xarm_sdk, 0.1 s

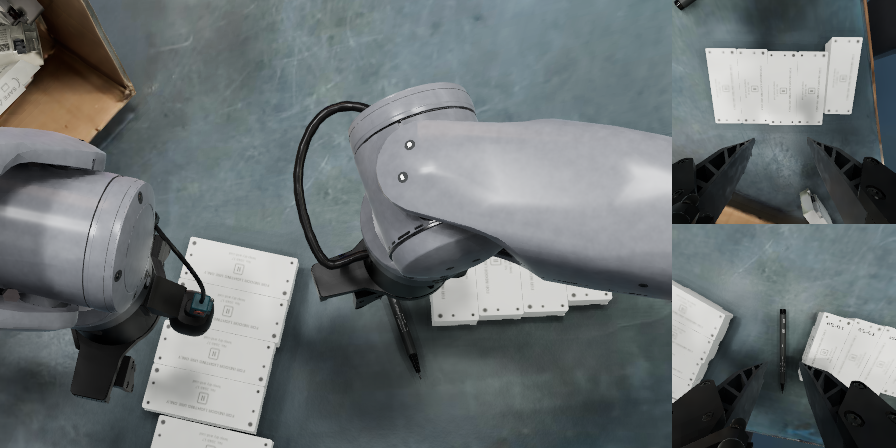R 313 -58 50, 0 0 -100, 30 -95 0, 36. L 277 157 58, 0 0 -100, -98 20 0, 62. Camera 109 -6 857, 30 0 -95, 0 -100 0
right.set_servo_cartesian([312.6, -57.6, 49.9, -179.8, 0.0, 17.6])
right.set_gripper_position(388)
left.set_servo_cartesian([277.3, 156.9, 58.2, -179.7, 0.0, -101.7])
left.set_gripper_position(676)

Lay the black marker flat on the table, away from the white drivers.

right.set_servo_cartesian([311.1, -55.6, 36.4, -180.2, 0.1, 18.1])
right.set_gripper_position(328)
left.set_servo_cartesian([277.4, 156.8, 58.2, -179.7, 0.0, -101.7])
left.set_gripper_position(670)
